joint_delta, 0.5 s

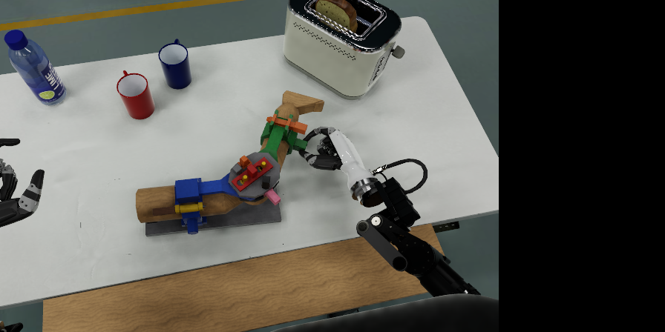R joints 24 -8 55 61 -86 -17 -2, 535 -163 77, 49 87 -1, 87 -49 6, 19, tips -58 127 175, -65 171 193, -64 126 142, -82 132 131, -102 138 120. L joints 7 32 -95 -111 63 7 -4, 419 281 363, 41 -87 26, 80 48 36, 45, tips 19 118 184, 20 198 193, 28 136 142, 50 141 136, 71 145 129. Camera 98 30 867, 46 -8 -89, -17 -99 0

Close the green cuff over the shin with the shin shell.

R491491502510503503503481t500500500i500500500 L500500500500500500500506t500501500i500500500m500500500r500500500
